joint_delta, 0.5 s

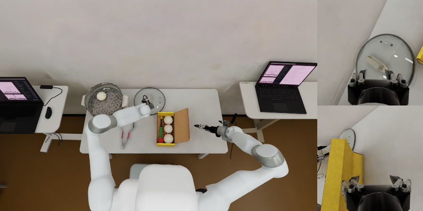R joints 53 30 -139 84 137 -18 -31, 499 -313 125, 37 60 -71, 1 -76 -65, 89. L joints -28 -72 98 -69 -76 33 -15, 702 95 118, 64 -5 -77, -70 -45 -56, 56. Camera 58 -16 1413, 43 1 -90, 3 -100 0

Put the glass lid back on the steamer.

R500500500500500500500501 L487452561559485468537499
